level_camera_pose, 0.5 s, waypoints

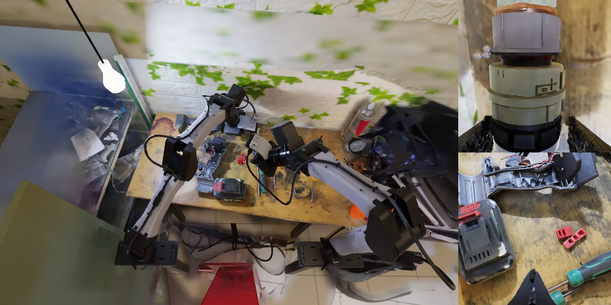R 67 765 391, -60 76 26, 42 2 91, 0. L 24 882 610, 30 93 21, -21 27 -94, 54. Camera 906, -2 87 49, 100 2 0
R517691348440576526542502591000 L506721402530593521479527406054

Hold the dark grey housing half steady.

L507719403530593521478528407000
